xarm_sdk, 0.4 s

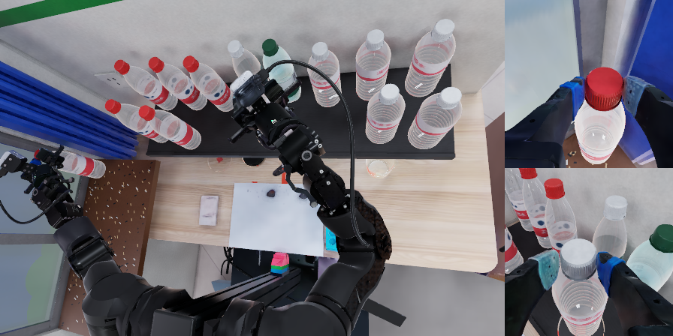R 420 -1 406, 72 64 -27, 67 -74 1, 30. L 312 656 328, 59 76 -28, 79 -61 0, 31. Camera 151 -212 897, 20 34 -92, 8 -94 -33
right.set_servo_cartesian([419.9, -1.5, 406.1, 178.9, -74.2, 43.0])
right.set_gripper_position(274)
left.set_servo_cartesian([311.5, 655.7, 328.1, 179.0, -73.8, 53.3])
left.set_gripper_position(278)

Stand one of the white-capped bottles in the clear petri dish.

right.set_servo_cartesian([419.9, -1.9, 407.2, 179.3, -74.5, 42.4])
right.set_gripper_position(0)
left.set_servo_cartesian([310.7, 656.9, 332.1, 180.2, -74.1, 52.2])
left.set_gripper_position(0)
